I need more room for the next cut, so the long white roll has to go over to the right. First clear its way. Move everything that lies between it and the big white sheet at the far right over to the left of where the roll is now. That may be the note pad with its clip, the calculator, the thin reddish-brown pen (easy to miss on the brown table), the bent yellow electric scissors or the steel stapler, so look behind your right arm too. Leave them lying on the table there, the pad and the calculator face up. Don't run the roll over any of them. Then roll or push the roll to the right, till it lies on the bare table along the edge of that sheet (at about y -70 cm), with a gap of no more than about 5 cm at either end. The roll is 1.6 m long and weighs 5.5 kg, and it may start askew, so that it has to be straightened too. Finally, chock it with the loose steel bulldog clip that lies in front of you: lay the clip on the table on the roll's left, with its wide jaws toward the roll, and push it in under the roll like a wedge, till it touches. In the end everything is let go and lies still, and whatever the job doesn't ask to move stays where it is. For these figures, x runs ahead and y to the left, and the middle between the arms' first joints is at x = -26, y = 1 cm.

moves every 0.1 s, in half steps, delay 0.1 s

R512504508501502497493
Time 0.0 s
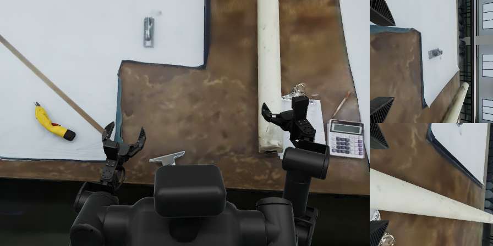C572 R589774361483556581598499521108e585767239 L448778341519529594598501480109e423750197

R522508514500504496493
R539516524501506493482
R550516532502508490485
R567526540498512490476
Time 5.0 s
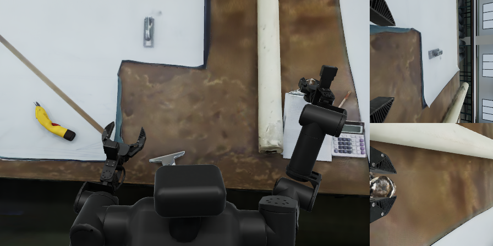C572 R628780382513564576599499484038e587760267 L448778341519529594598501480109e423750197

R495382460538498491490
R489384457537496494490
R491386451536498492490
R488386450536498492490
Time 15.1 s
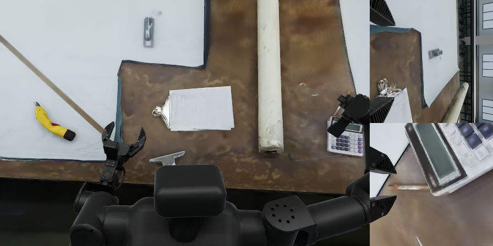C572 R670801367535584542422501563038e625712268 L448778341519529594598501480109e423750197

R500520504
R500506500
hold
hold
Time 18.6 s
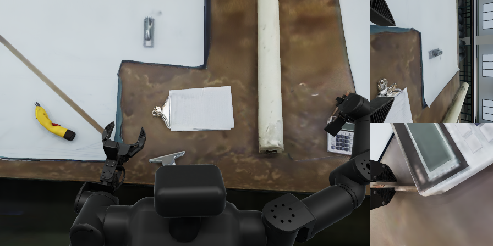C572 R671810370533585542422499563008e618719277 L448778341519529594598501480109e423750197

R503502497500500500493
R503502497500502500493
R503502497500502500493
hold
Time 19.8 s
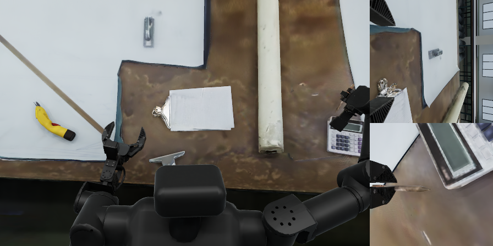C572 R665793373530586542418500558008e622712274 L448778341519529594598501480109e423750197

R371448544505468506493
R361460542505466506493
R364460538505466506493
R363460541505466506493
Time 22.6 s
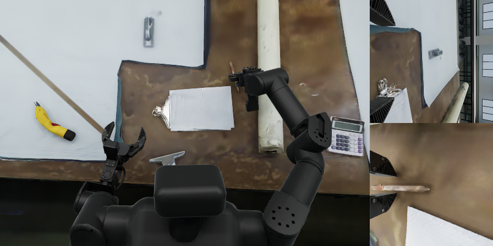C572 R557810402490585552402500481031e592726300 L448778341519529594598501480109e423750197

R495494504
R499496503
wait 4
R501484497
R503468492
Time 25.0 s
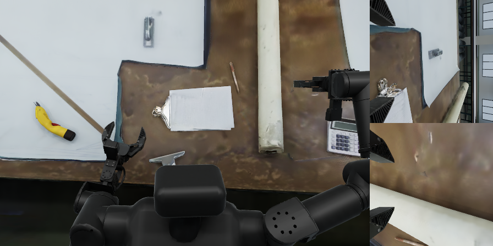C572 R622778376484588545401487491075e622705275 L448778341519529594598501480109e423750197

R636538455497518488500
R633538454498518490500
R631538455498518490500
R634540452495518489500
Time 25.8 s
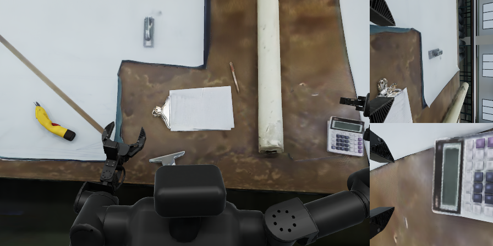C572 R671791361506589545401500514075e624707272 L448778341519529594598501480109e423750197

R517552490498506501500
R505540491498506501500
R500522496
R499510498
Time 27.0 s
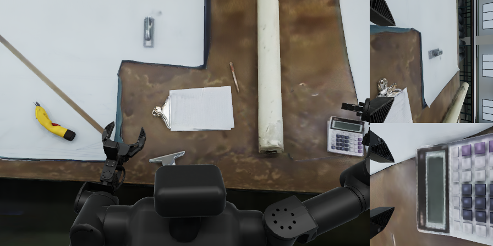C572 R673799360508589544402500517075e621711276 L448778341519529594598501480109e423750197

R498530496
R499542494
R498548492
R498548492
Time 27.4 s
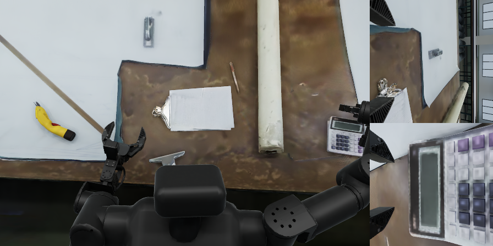C572 R673806360508589544401500517075e620714277 L448778341519529594598501480109e423750197

R498534486
R497524479
R498510472
R497504470497500499500
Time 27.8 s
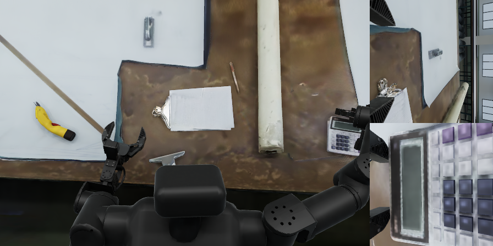C572 R672811358507589544402500517075e621715274 L448778341519529594598501480109e423750197

R492500459494500501500
R487500453492502502500
R497502442490512502500
R505502438488522503500
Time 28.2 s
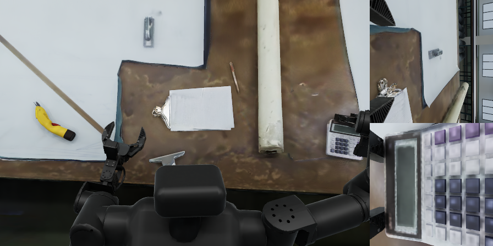C572 R670811349508591540402499521075e625713267 L448778341519529594598501480109e423750197

R508502437488526503500
R507502439490528502500
R506502436490528502500
R501502436489528505500
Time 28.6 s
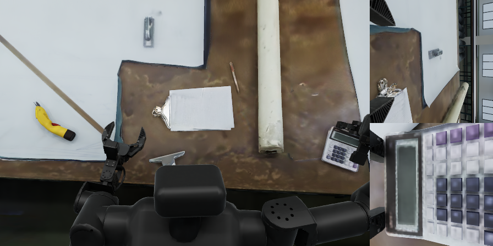C572 R671811338513594531408499540075e628710260 L448778341519529594598501480109e423750197

R500502434489528505500
R499502436491530504500
R497502435491530504500
R496502434491530504500
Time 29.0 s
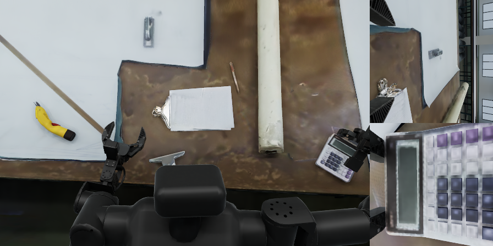C572 R670811326515596523419499559075e630707254 L448778341519529594598501480109e423750197

R491504436492528506500
R487506433490528507500
R481506434490528507500
R478504438492528506500
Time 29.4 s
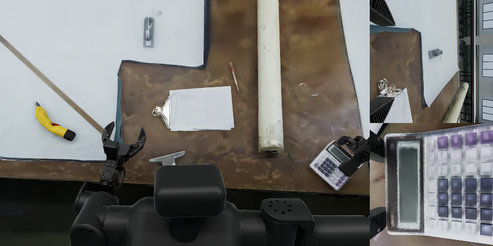C572 R667811315514598515434498575075e631701247 L448778341519529594598501480109e423750197

R479504439492526506500
R480504441492524506500
R484504455494518505500
R489502466495514502500
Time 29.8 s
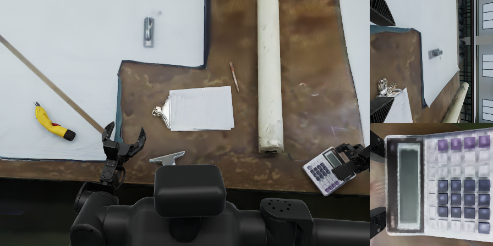C572 R662812306511599509448498585075e632696242 L448778341519529594598501480109e423750197

R495502480496508502500
R498502490
R500500496
R500500496
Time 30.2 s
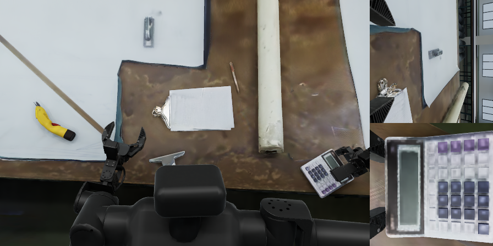C572 R662812304511599507451499587075e632695241 L448778341519529594598501480109e423750197

R500500496
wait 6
R493500494500504500500
R489500490499508503500
R478502477498514505500
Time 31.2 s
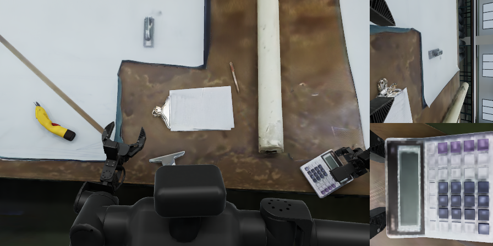C572 R660812303510599506454499589075e632693240 L448778341519529594598501480109e423750197

R473502470496522506500
R464504459495526509500
R459504459497528508500
R457502458495528509500
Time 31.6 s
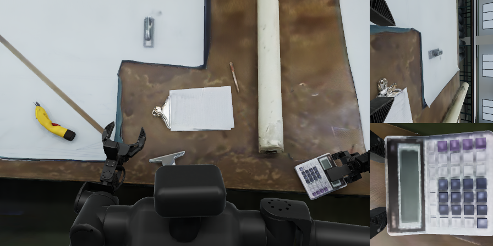C572 R654812296506600504471498596075e631689236 L448778341519529594598501480109e423750197

R453502460496528511500
R452502467498526510500
R449500471498524510500
R443500478498522510500
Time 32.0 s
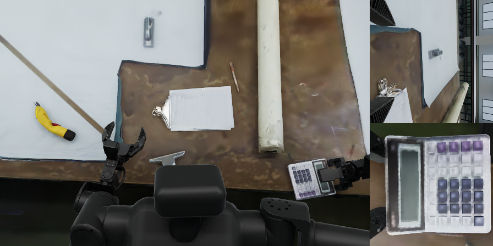C572 R644812290499600501490499599075e630685233 L448778341519529594598501480109e423750197

R443500482498522510500
R441500487501518511500
R443498491501514511500
R443498495500508509500
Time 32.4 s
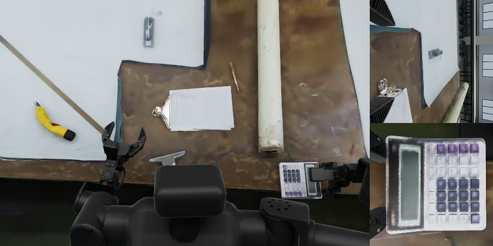C572 R633812286491600501504500600075e629682231 L448778341519529594598501480109e423750197

R442498503502504508500e498490505
R441498505502500508500e499490507
R444500502499498507500
R443500504501500506500
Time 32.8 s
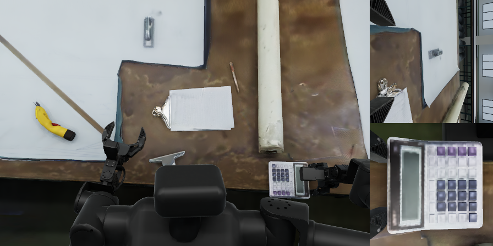C572 R621812286486599501505500600075e629680231 L448778341519529594598501480109e423750197

R441498505502500508500
R437498507502500508500
R440500508
R436498509502498505500
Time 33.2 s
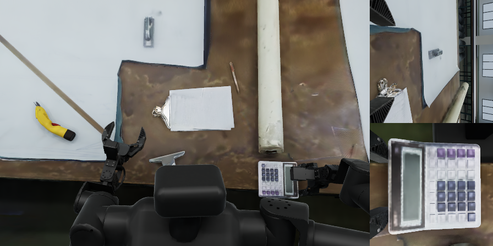C572 R610812286482598501506500600075e629681231 L448778341519529594598501480109e423750197

R436498509502498505500
R441498510502502505500
R437498507501502506500
R439498506501502506500
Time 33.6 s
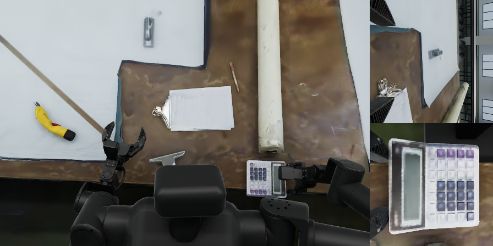C572 R599812287479598502507500600075e630682232 L448778341519529594598501480109e423750197

R437498507502504505500
R437498507502506505500
R436498505501506506500
R437498507502508505500
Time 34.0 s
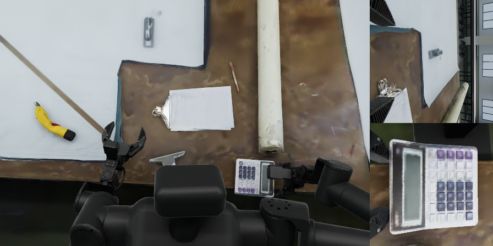C572 R587812287475597503512500599075e630685233 L448778341519529594598501480109e423750197

R436496509502510505500
R436496509502512505500
R437498511502512505500
R438498513502512505500
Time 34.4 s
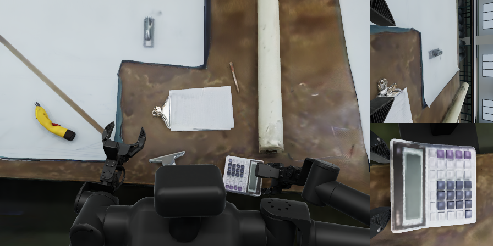C572 R575812288473596506521500598075e631690236 L448778341519529594598501480109e423750197

R438496513502512505500
R438496519502510505500
R439496521503510507500
R443496524505512506500
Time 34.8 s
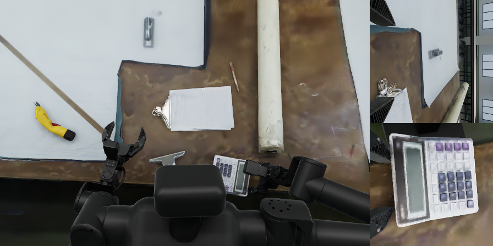C572 R564812290470595509530500595075e632697241 L448778341519529594598501480109e423750197

R448496522504512505500
R458496519502506504500
R468496517502504504500
R483496512
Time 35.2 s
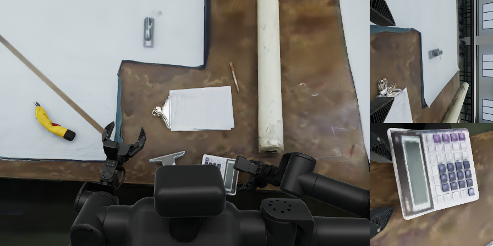C572 R556812293468594512536500593075e631702245 L448778341519529594598501480109e423750197

R495498509
R501498506
R500498504
R500498504
R500500504
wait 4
R514492498
R526484495
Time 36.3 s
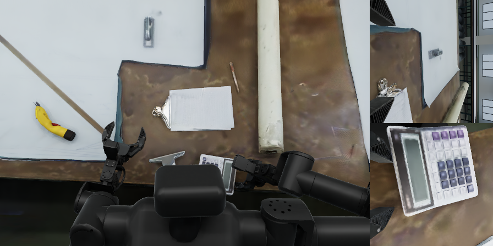C572 R555811294468594513537500593075e631702245 L448778341519529594598501480109e423750197

R526462495494500501500
R514444496486498504500
R501434526493484499506
R491436548499470494506
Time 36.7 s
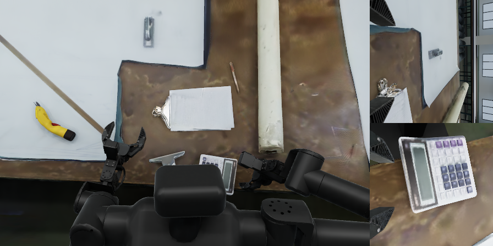C572 R559802293467594504533507594076e631699244 L448778341519529594598501480109e423750197

R475452564508460490511
R471470566516456486508
R466478560516454486512
R468480554514454487509
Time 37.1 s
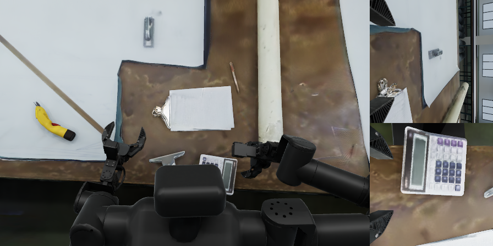C572 R555794306476597504503497600087e630705253 L448778341519529594598501480109e423750197

R473484552511454486511
R480486553510456482508
R489486553509456481509
R495486551509456481506
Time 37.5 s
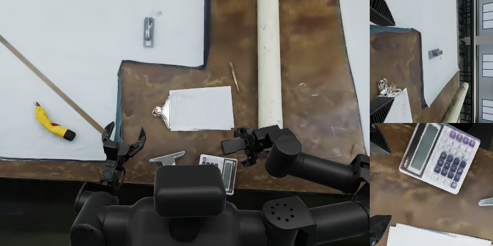C572 R551791317486599505469491595098e626712263 L448778341519529594598501480109e423750197

R508488551510456478506
R512488550509454476500
R522486552507450473505
R529484555507448468500e485502533
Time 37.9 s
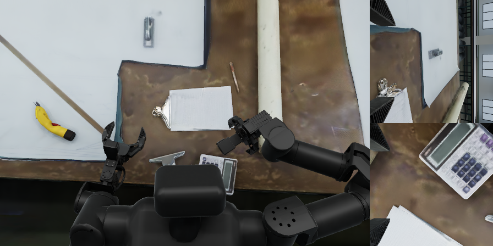C572 R553788327501600509438494578104e623712271 L448778341519529594598501480109e423750197

R538484555508448465500e486498531
R541486552507448466500
R549486550506448464500
R551486549506450464500
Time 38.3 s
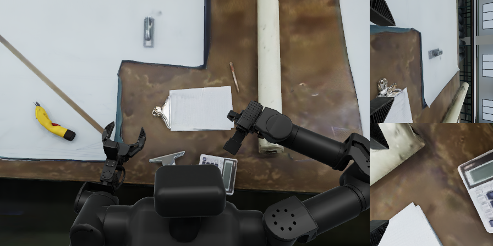C572 R562785338520596519413509548107e621711277 L448778341519529594598501480109e423750197

R550486547506450464500
R550486547505450463500
R557498548504454461500
R564510548501460460500
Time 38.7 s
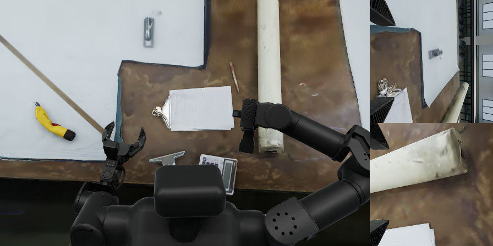C572 R572783348536587533407533516107e618708281 L448778341519529594598501480109e423750197

R557526533498476466500
R548536524496490471500
R534536511493498481500e481498526
R523530503494502487500e485494520
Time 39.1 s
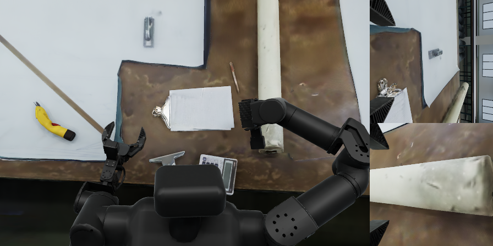C572 R582789353549580535414551505107e615708286 L448778341519529594598501480109e423750197

R514512502499502494500
R507504501
hold
hold
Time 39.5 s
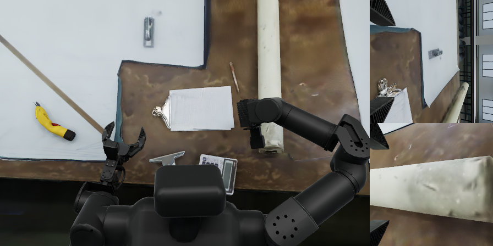C572 R584790354551578535415553506107e614708288 L448778341519529594598501480109e423750197

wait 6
R506512504
R513522509
R520532511
R520536511
R520538511
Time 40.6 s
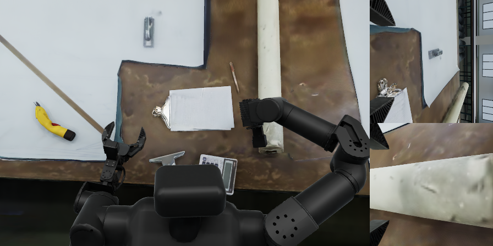C572 R587795357551578535415553506107e614709288 L448778341519529594598501480109e423750197

R520538511
R522538510
R523536512
R517530508
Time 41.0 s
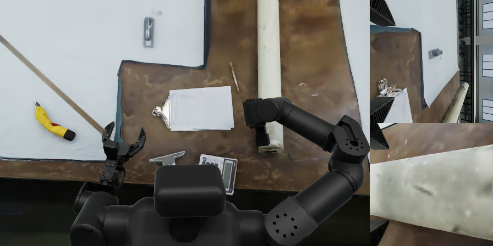C572 R592802359551578535415553506107e613711288 L448778341519529594598501480109e423750197

R511524506
R510514502
R513506499
R516504497
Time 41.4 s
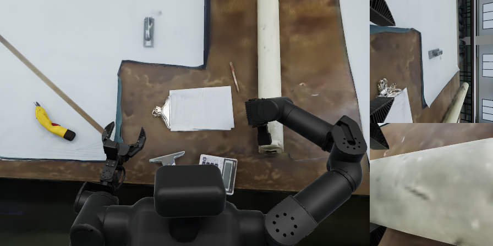C572 R594805360551578535415553506107e613712288 L448778341519529594598501480109e423750197

R519502498
R519502498
R523500498
R533498496
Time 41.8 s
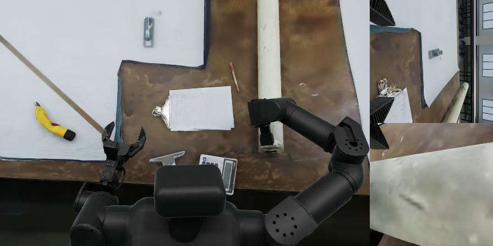C572 R595805360550579535414551505108e614711287 L448778341519529594598501480109e423750197

R541498494
R550498495
R555498495
R559498495
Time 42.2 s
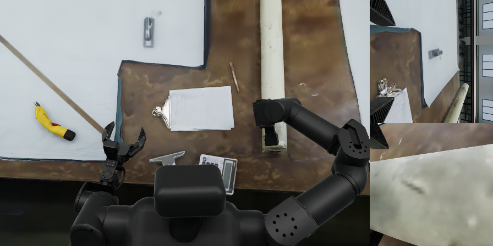C572 R601805360549580536414551504108e616710285 L448778341519529594598501480109e423750197

R562498496
R564498495
R563498493
R561498494
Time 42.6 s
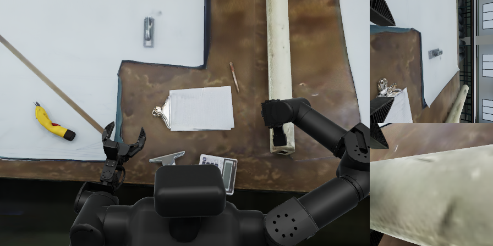C572 R609805360549579536414551504108e618709282 L448778341519529594598501480109e423750197

R559498495
R557498496498502496500
R557498494
R558496493
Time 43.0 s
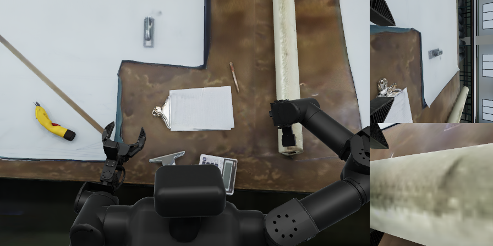C572 R616805359549580535414551504108e620708279 L448778341519529594598501480109e423750197

R560498492
R563498493
R563498493500502496500
R561496494
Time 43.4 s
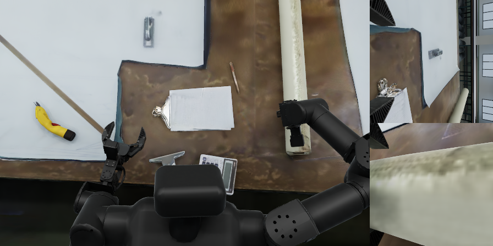C572 R624805359548580536414551503108e622707277 L448778341519529594598501480109e423750197

R562496491
R562496491499502494500
R560498492
R560498492
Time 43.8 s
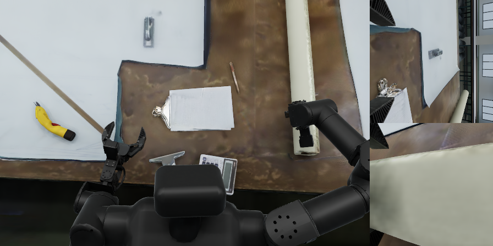C572 R632805359549579536414551503108e623706274 L448778341519529594598501480109e423750197

R559498490
R559496490
R560496492
R560496492
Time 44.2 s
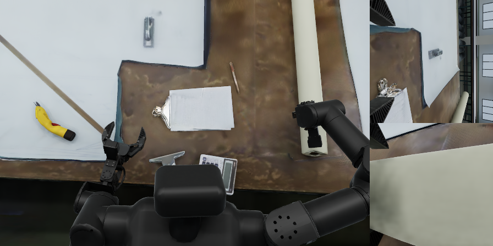C572 R639806358548580536414551502108e624705272 L448778341519529594598501480109e423750197

R562496491
R564496491
R563496489500502496500
R563496489
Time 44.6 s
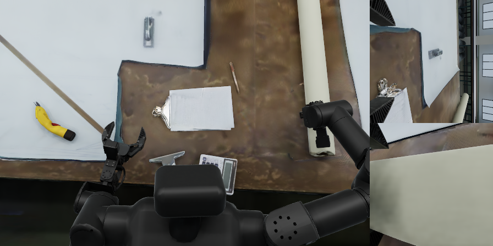C572 R647805358548580537414551502108e625705271 L448778341519529594598501480109e423750197

R563496489
R564496491
R561496490
R561496490
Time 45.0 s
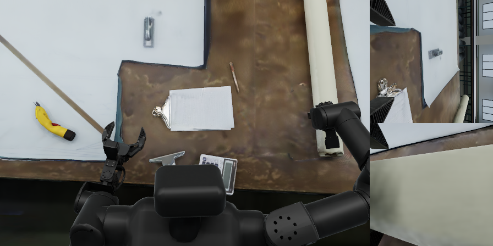C572 R655806358548580537414551502108e625705270 L448778341519529594598501480109e423750197

R561496490
R559496490
R561494490500502496500
R559494490e503508492
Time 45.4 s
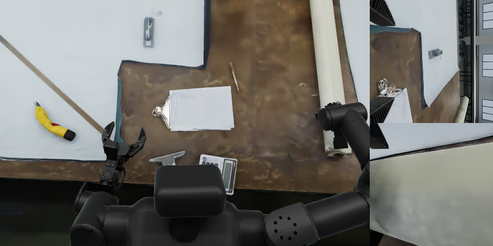C572 R663806357548580537414551501108e625705269 L448778341519529594598501480109e423750197

R557494489
R550496488499504494500
R541498488
R526500490
